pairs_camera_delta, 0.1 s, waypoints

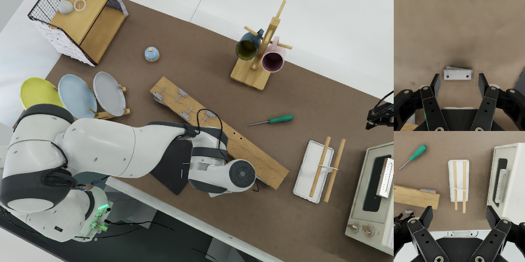R 489 6 617, 2 31 95, 91 39 -14, 88. L 109 195 929, -2 25 97, -92 -39 8, 63. Camera 979, 0 -25 -97

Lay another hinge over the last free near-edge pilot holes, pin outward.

L: position x=+2 y=+3 z=+12 rotation rx=+0.2 ry=+0.8 rz=+0.4 grip=-1
